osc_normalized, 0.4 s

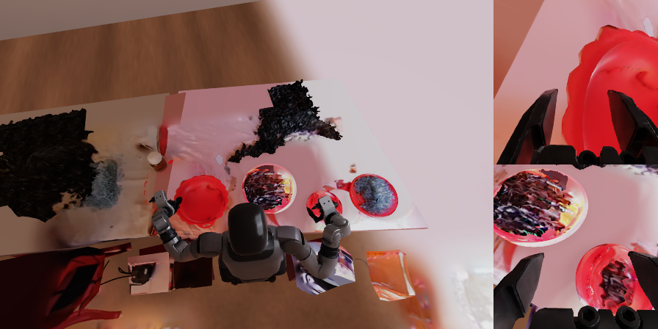R 160 -296 168, 74 25 -62, 38 -92 7, 81. L 263 331 74, 72 -19 -67, 13 -91 39, 46. Camera -194 7 1223, 47 -2 -88, -7 -100 -2

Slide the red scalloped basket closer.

[-0.041, -0.040, -0.072, -0.146, -0.026, 0.096, -1.00, 0.007, -0.041, -0.100, 0.000, 0.000, 0.000, -0.10]
